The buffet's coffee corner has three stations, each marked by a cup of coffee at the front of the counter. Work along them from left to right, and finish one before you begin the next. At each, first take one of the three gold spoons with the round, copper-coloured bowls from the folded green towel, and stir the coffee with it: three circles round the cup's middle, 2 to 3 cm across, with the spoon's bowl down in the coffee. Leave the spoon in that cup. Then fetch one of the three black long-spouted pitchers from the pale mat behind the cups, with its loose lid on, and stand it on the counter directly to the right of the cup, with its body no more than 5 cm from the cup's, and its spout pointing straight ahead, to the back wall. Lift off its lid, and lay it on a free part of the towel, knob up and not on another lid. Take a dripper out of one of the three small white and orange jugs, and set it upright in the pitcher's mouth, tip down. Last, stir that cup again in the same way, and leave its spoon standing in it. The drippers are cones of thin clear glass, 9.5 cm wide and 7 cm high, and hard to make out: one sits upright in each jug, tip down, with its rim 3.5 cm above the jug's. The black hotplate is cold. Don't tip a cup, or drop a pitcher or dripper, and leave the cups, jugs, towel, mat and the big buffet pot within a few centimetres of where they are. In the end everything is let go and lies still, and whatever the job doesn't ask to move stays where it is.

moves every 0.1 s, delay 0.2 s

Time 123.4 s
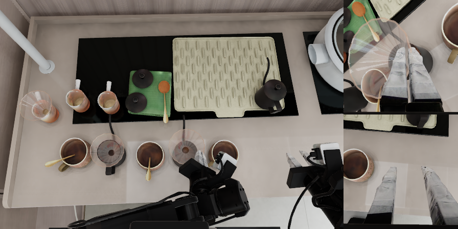C572 R585662277492567574599500510034 L526679279508561579578545457005

L502511495
L502509495
L501506496
L501504497
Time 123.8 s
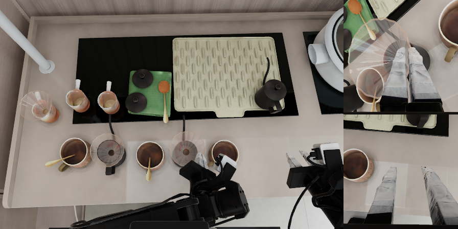C572 R585662277492567574599500510034 L527682278508562578579544457005

L500503498
L500503498
L500503498
L501502498
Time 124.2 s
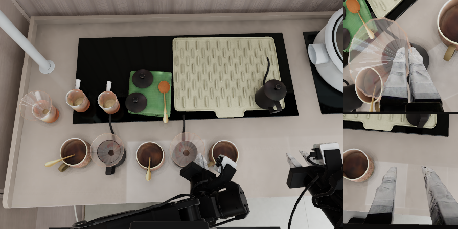C572 R585662277492567574599500510034 L527683278508562578579545457005

hold
hold
hold
hold
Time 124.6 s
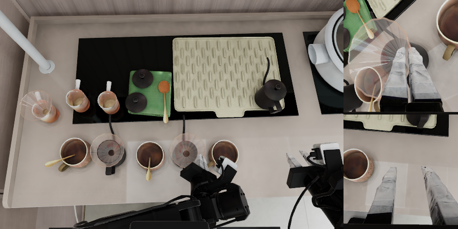C572 R585662277492567574599500510034 L527683277508561579578545457005

hold
L500507501
L500513502
L498516502
L498513503
L498508503
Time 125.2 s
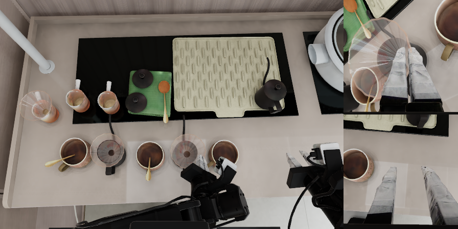C572 R585662277492567574599500510034 L528686277508561579579545457005

L499507503
L499508502
L499509502
L499510502
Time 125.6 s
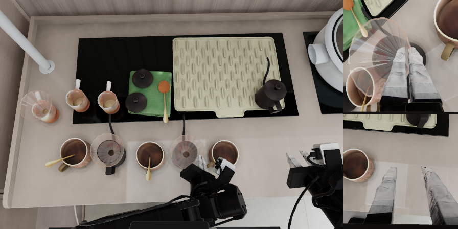C572 R585662277492567574599500510034 L528689278508561579578545457005

L499509502
L499506502
L499504501
L500502501
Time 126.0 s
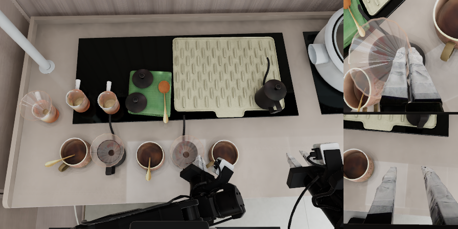C572 R585662277492567574599500510034 L527691278508561579579545458005

L500502501
L500502501
L499502501
hold
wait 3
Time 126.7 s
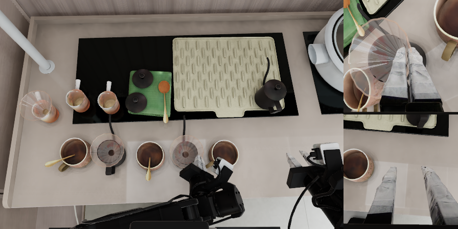C572 R585662277492567574599500510034 L527692278507561579578545457005

hold
L500500500501500500519
L500500500501500500519
L500500500500500500515
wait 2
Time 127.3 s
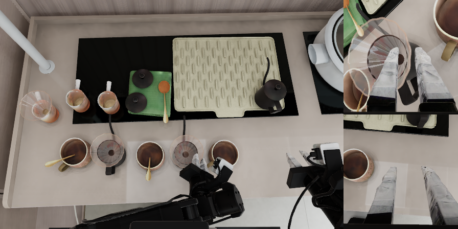C572 R585662277492567574599500510034 L527693278508561579578545457022

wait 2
L499488491
L498476481500499499500
L489475477498494493514
L480479477496491489514
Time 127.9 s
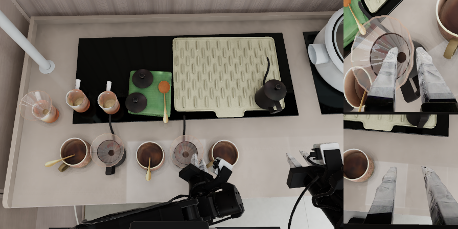C572 R585662277492567574599500510034 L526691277506561579578546458023

L470486482495489489509
L466489485495488489500
L465492486495488489500
L465493487495489489500
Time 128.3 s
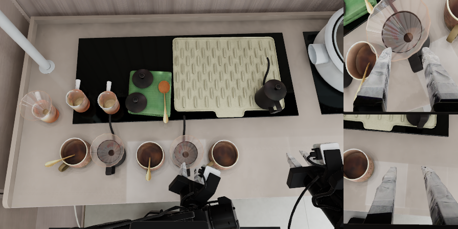C572 R585662277492567574599500510034 L518686270503564576589533469037

L464493487495489489500
L465493488496489489500
L476493492497493492500
L481495493497494493500
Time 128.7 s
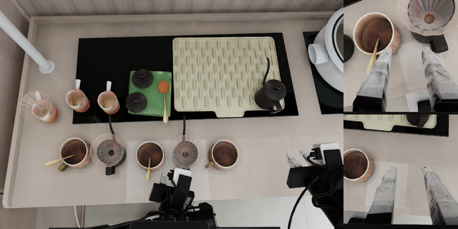C572 R585662277492567574599500510034 L505685265499569572597518484037

L482497494497494493500
L482498494498494495500
L485497495498495495500
L491498496499497496500
